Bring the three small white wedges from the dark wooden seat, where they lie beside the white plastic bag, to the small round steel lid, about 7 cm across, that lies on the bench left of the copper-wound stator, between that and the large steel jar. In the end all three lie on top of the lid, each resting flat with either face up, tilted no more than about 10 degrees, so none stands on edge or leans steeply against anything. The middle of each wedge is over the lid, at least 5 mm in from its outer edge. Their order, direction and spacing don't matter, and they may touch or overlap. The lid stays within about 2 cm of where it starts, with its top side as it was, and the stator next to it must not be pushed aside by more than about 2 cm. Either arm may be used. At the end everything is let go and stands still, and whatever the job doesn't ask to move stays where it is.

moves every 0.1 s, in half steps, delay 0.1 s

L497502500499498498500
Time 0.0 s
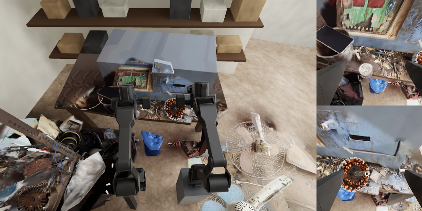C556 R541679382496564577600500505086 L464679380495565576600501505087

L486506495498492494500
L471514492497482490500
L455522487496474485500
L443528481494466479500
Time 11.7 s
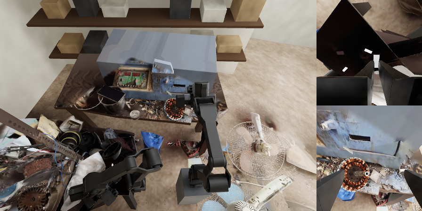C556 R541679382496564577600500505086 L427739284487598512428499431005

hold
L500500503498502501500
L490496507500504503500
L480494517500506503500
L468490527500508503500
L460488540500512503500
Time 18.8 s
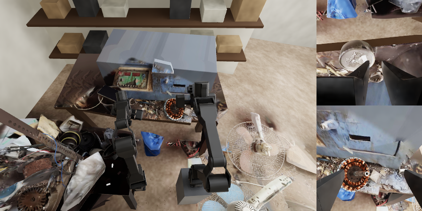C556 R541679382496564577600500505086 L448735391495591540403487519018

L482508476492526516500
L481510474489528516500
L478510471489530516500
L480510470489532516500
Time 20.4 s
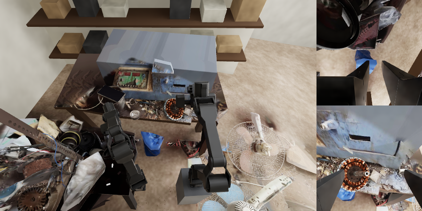C556 R541679382496564577600500505086 L432742364488598516480482596018

L486508455482546506500
L489508456482546506500
L487508457484546505500
L490508457482546503500
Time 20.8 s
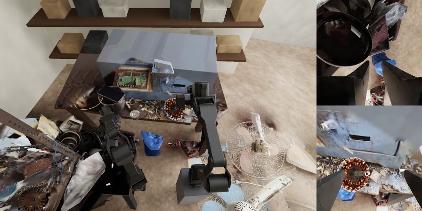C556 R541679382496564577600500505086 L430743357488599509508492599018

L489508456481546502500
L492506456483546500500
L493506458484548499500
L494504459484546499500
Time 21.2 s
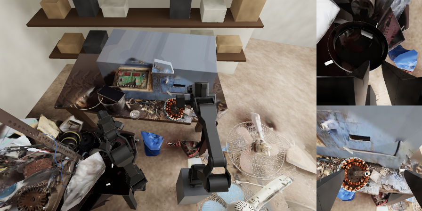C556 R541679382496564577600500505086 L428744348489599502540503592018

L495506461484544499500
L496506458485544496500
L497506460486544495500
L498504461486542495500
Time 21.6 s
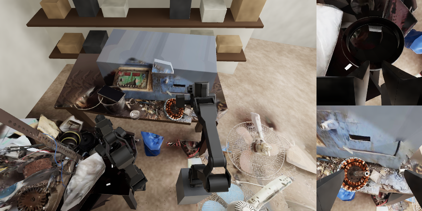C556 R541679382496564577600500505086 L426745340490599495566510574018

L501504464485542494500
L501502464487540492500
L501504464487538492500
L502504466490536493500
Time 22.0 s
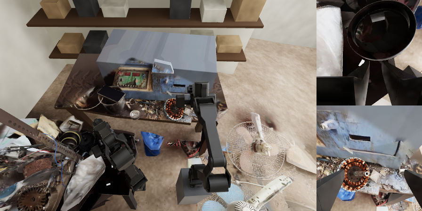C556 R541679382496564577600500505086 L426746332493599488586512549018

L504504469490536493500
L503502470491534492500
L501500472491532492500
L502502473491530492500
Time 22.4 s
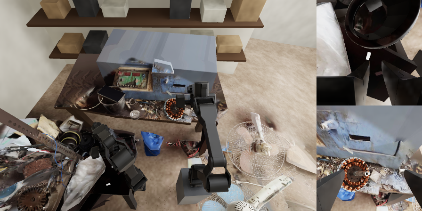C556 R541679382496564577600500505086 L427746327495598483596509527018

L503502478491528492500
L503502478494526492500
L503500480494524492500
L504500482495520494500
